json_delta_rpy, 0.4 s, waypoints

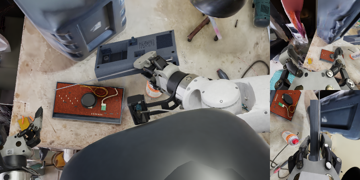R 365 -90 237, 67 44 -59, 64 4 76, 36. L 355 235 264, 95 -15 -27, -15 -99 2, 120. Camera 173 -3 1079, 17 -6 -98, -33 -94 0

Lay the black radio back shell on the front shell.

{"right": {"position": {"x": -12.1, "y": 76.8, "z": -27.2}, "rotation": {"roll": -0.7, "pitch": -5.5, "yaw": 5.8}, "grip": 0.00}}
